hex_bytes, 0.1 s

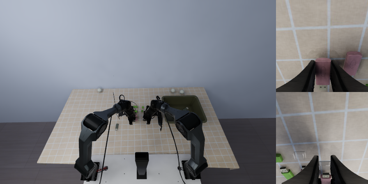R 45 832 395, -32 95 0, -2 -1 -100, 18. L -41 842 395, 22 98 -2, 2 2 100, 19. Camera 866, -1 78 62, 100 1 0

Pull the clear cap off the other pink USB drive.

7F47F88327FF82A806FFF8007FC81A817848809FFF
